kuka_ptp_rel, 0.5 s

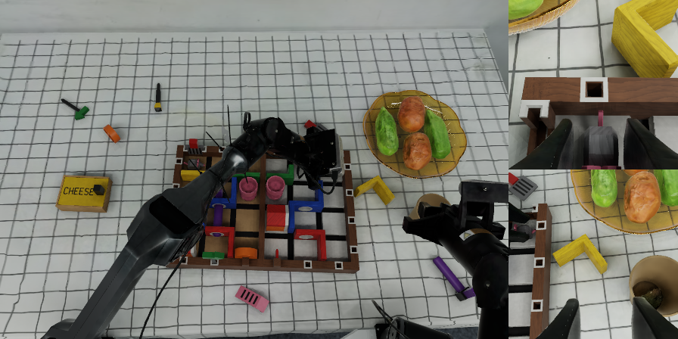R joints -19 42 -43 13 55 -17, 205 -323 239, 66 -7 -74, -10 -99 0, 28. L joints -41 153 -137 -48 54 74, 376 -213 49, -5 -74 -67, -100 7 -1, 27. Camera 0 -2 866, 42 -3 -91, -4 -100 2

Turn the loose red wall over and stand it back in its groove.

R: GRIP(27.8)
L: PTP_REL {A1 0.03, A2 0.08, A3 -0.29, A4 0.11, A5 0.17, A6 -0.17}
L: GRIP(26.2)
